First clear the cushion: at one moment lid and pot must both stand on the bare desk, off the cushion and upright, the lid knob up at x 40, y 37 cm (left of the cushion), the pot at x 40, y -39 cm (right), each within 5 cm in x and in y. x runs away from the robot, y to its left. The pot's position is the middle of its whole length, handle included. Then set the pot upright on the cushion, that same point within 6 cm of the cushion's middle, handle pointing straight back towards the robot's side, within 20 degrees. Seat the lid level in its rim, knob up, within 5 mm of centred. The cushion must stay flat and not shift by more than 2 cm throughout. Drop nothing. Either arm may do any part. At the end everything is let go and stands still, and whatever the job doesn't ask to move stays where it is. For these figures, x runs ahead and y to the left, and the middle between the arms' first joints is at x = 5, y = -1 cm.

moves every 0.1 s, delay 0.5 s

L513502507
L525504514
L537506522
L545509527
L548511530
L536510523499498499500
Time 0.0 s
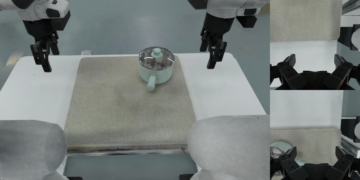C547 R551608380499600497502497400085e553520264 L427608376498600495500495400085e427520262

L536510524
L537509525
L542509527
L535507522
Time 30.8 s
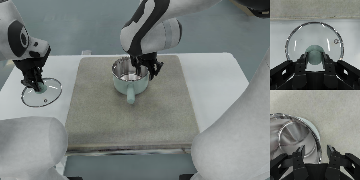C547 R502650405495600503587506452049e542516319 L399645388500600501501501400030e424512296

R502470498 L534481507499498498490
R506461497500500499535 L536481508498498498490
R509454495499500499535 L537481508498497498490
R512448494499500499532 L542479511498497498490
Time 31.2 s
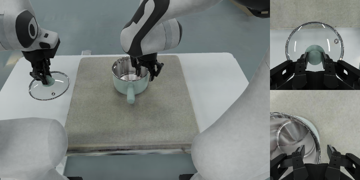C547 R503651405495600502587506452050e542516319 L408639391498600501500501400030e425512292

R512456496499500499523 L534482509498498499490
R525464493499500499515 L536484509497498499490
R537473489498500499506 L538485510497498499490
R547478485498501498500 L543485512497497498490
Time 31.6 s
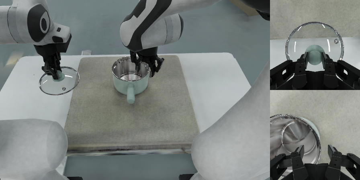C547 R503644405495600503587506452057e544515315 L418636395499600502500502400030e426512292

R541484486 L536488510497498498490
R542486483 L537490511497498498490
R544488481499500498500 L539491511496498499490
R550489479498499497500 L544491512496497499490
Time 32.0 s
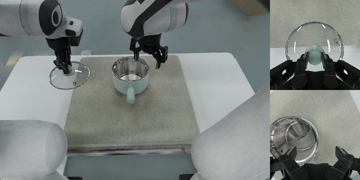C547 R505633405495600503588506452085e547513306 L429632398498600503500503400030e428512293

R543490482499499497500 L538492510496497499490
R545489482499499497500 L540493510496498498490
R546489481499499497500 L541494509496498498490
R550489479499499496500 L545494510496498498490
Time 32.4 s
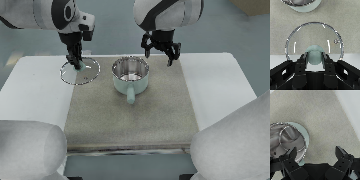C547 R516629403495600502587505451085e550512301 L439629402499600503499503400030e429512295

R542490482499500497500 L537494508496498499490
R540490482499500497500 L540496508496498499490
R538490482499500497500 L540497508496497499490
R537491483499499497500 L540497508497497499490
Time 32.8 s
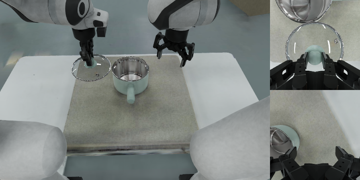C547 R528628401496600501587504451085e553512296 L450628406499600503500503400030e430513299

R534491484 L537497507497498500490
R524492487 L532497506497498500490
R516493489 L526496506497498500490
R510494490 L520496506497498501490
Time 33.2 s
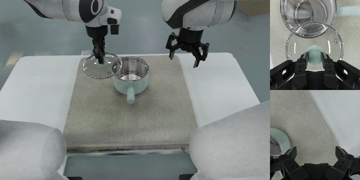C547 R539627398498600501587503451085e555513291 L461628409499600503500503400030e432513304

R508495491 L515496505497498501490
R508495492 L512496504497499501490
R507495493 L511495503497499502490
R505496495 L511495503497499502490
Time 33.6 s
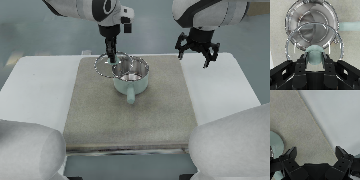C547 R547626396498600501587502451085e556513288 L472629411501600503500503400030e433514309

R503498497 L511495502498499502490
L510495502498499502490
L507494502498499502490
L504494501498499502490
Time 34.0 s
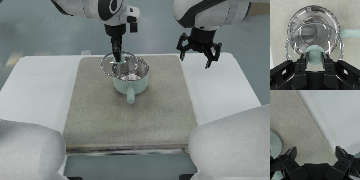C547 R548625395499600500588501452085e556513286 L476629412501600502501502400030e434514312

R499501502 L502494501498498501490
R499501502 L500494500498498502490
R499501502 L500494500498499502490
R499501502 L500494500498499502490
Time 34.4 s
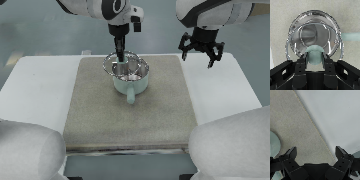C547 R549624394500600500588500452085e556514284 L479630413501600502500502400030e435515314

R499501502 L501495501
R499501502 L501496501
R499501502
R499501502
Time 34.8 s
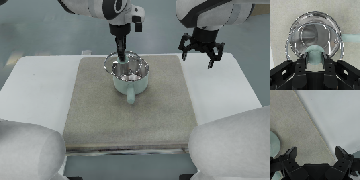C547 R549624394500600500588500452085e556514284 L480630413501600502501502400030e435515314

R499501502
R499500502
R499500502
R499499502
